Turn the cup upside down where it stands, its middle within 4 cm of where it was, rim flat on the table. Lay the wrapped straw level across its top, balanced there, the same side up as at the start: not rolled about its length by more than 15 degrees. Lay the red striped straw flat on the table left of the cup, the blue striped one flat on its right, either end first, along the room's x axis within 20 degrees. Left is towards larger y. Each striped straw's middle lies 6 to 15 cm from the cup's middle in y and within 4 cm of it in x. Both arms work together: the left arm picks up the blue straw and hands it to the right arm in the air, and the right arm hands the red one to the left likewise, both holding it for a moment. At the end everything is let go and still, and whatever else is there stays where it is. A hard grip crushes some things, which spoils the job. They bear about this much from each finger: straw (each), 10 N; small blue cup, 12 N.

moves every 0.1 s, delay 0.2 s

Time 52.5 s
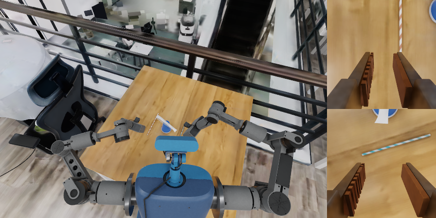C555 R534744375470592524562499578034 L457754390516590542593501462017

done
